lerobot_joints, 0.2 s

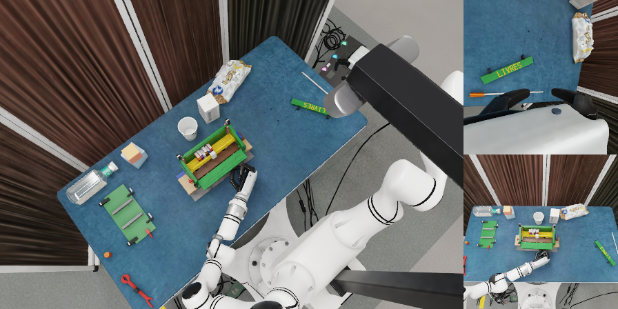R joints 22 -49 -12 -85 -81 88 17, 379 -465 278, 44 28 -85, 86 16 49, 30, tips -9 74 129, -9 126 135, -15 88 81, -33 87 76, -52 92 73. L joints -35 -118 -23 -58 -43 -44 -93, 401 -16 68, 95 -1 -31, -1 -100 -1, 0, tips -7 89 131, -5 112 139, 6 89 89, 23 90 84, 42 97 82. Camera 139 207 1201, 26 -21 -94, -64 -77 0
{"right_j1.pos": 22.2, "right_j2.pos": -48.9, "right_j3.pos": -12.2, "right_j4.pos": -85.3, "right_j5.pos": -80.5, "right_j6.pos": 88.0, "right_j7.pos": 16.6, "right_grip.pos": 29, "right_thumb_x.pos": -9.3, "right_thumb_y.pos": 74.0, "right_thumb_z.pos": 129.2, "right_index_x.pos": -8.5, "right_index_y.pos": 126.4, "right_index_z.pos": 135.2, "right_middle_x.pos": -15.0, "right_middle_y.pos": 88.0, "right_middle_z.pos": 80.7, "right_ring_x.pos": -32.9, "right_ring_y.pos": 87.4, "right_ring_z.pos": 75.9, "right_little_x.pos": -51.9, "right_little_y.pos": 92.2, "right_little_z.pos": 72.7, "left_j1.pos": -34.7, "left_j2.pos": -118.2, "left_j3.pos": -23.5, "left_j4.pos": -57.8, "left_j5.pos": -43.3, "left_j6.pos": -43.5, "left_j7.pos": -93.4, "left_grip.pos": 0, "left_thumb_x.pos": -7.4, "left_thumb_y.pos": 88.6, "left_thumb_z.pos": 131.2, "left_index_x.pos": -5.3, "left_index_y.pos": 112.5, "left_index_z.pos": 139.0, "left_middle_x.pos": 5.6, "left_middle_y.pos": 89.0, "left_middle_z.pos": 88.7, "left_ring_x.pos": 23.4, "left_ring_y.pos": 90.3, "left_ring_z.pos": 84.2, "left_little_x.pos": 41.9, "left_little_y.pos": 97.1, "left_little_z.pos": 81.7}

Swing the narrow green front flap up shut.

{"right_j1.pos": 22.2, "right_j2.pos": -48.9, "right_j3.pos": -12.2, "right_j4.pos": -85.3, "right_j5.pos": -80.5, "right_j6.pos": 88.0, "right_j7.pos": 16.6, "right_grip.pos": 34, "right_thumb_x.pos": -9.3, "right_thumb_y.pos": 74.7, "right_thumb_z.pos": 129.0, "right_index_x.pos": -8.5, "right_index_y.pos": 125.9, "right_index_z.pos": 135.1, "right_middle_x.pos": -15.0, "right_middle_y.pos": 88.0, "right_middle_z.pos": 80.7, "right_ring_x.pos": -32.9, "right_ring_y.pos": 87.4, "right_ring_z.pos": 75.9, "right_little_x.pos": -51.9, "right_little_y.pos": 92.2, "right_little_z.pos": 72.7, "left_j1.pos": -35.5, "left_j2.pos": -118.4, "left_j3.pos": -23.8, "left_j4.pos": -56.5, "left_j5.pos": -43.3, "left_j6.pos": -44.4, "left_j7.pos": -94.2, "left_grip.pos": 0, "left_thumb_x.pos": -7.3, "left_thumb_y.pos": 87.9, "left_thumb_z.pos": 131.6, "left_index_x.pos": -5.3, "left_index_y.pos": 112.0, "left_index_z.pos": 138.8, "left_middle_x.pos": 5.6, "left_middle_y.pos": 89.0, "left_middle_z.pos": 88.8, "left_ring_x.pos": 23.4, "left_ring_y.pos": 90.3, "left_ring_z.pos": 84.2, "left_little_x.pos": 41.9, "left_little_y.pos": 97.1, "left_little_z.pos": 81.7}
